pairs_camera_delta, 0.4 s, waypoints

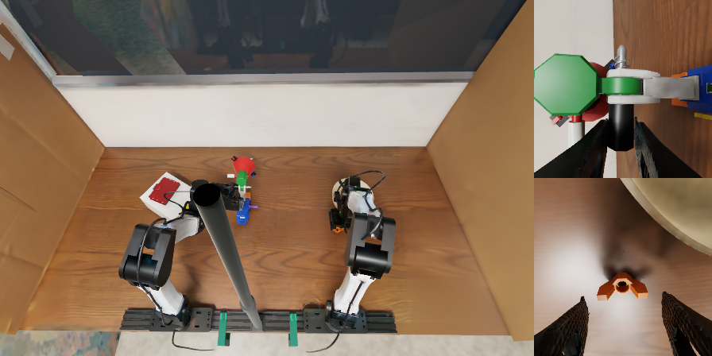R 286 187 1034, 1 54 84, 100 -1 -1, 63. L -137 38 1033, 52 -39 76, -3 88 47, 20. Camera 1017, -1 -55 -83

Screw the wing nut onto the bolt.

R: position x=-2 y=+11 z=+15 rotation rx=-0.8 ry=-0.1 rz=+0.1 grip=+1 | L: position x=+0 y=+0 z=+0 grip=-20
